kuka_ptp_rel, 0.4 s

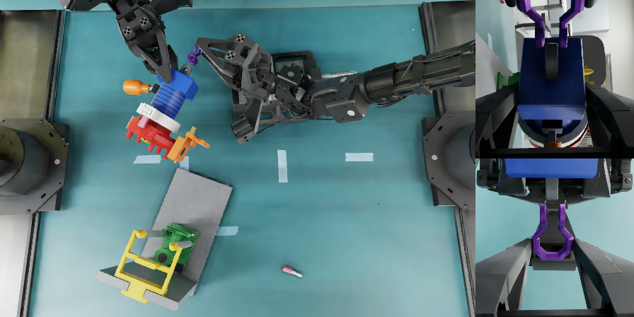R joints -11 22 28 25 -50 -115, 174 67 169, 51 86 -2, -12 10 99, 32. L joints 52 25 23 -71 101 57, 119 125 158, -86 -51 -7, -12 7 99, 46. Camera -142 2 673, 23 2 -97, -1 -100 -2

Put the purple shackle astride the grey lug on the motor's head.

R: PTP_REL {A1 -0.08, A2 -0.30, A3 -0.09, A4 0.33, A5 0.52, A6 0.22}
R: GRIP(20.5)
L: GRIP(32.9)
